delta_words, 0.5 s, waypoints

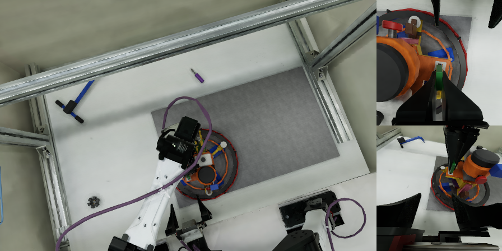R -11 873 -91, -34 14 93, 93 -11 36, 85. L -5 837 8, 5 100 -7, -93 2 -37, 8. Camera 956, 0 98 19, 100 0 0

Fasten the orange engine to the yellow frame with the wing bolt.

R right 0 tipaway 0 open 1 L left 2 down 1 away 2 tipaway 1 ccw 27 close 8
